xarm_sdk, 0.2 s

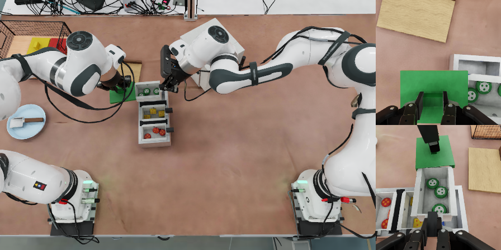R 392 127 206, -4 57 -82, 100 7 0, 17. L 380 312 204, 13 -3 -99, 14 -99 5, 32. Camera -90 27 1044, 34 0 -94, 0 -100 0
right.set_servo_cartesian([391.5, 127.3, 206.2, -179.9, -35.0, 93.8])
right.set_gripper_position(160)
left.set_servo_cartesian([380.3, 311.9, 204.0, 177.0, -7.2, 8.4])
left.set_gripper_position(306)

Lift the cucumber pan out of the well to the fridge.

right.set_servo_cartesian([392.4, 126.9, 205.4, -179.9, -35.0, 93.7])
right.set_gripper_position(2)
left.set_servo_cartesian([386.2, 303.9, 205.0, 177.0, -7.2, 4.5])
left.set_gripper_position(0)
